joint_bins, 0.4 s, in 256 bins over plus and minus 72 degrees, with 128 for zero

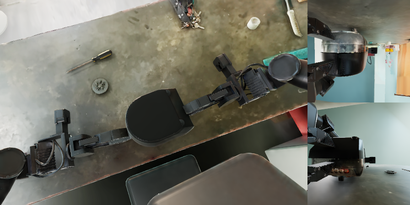R joints -42 -75 66 -106 -122 52 46, 276 -103 87, -8 100 4, 0 4 -100, 37. L joints -27 71 -50 -105 121 56 -40, 270 90 70, -8 -100 4, 0 4 100, 52. Camera 167 39 653, 28 -10 -96, -33 -95 0

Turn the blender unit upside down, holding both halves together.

128 125 128 131 131 129 131 81 128 128 128 130 125 129 128 116
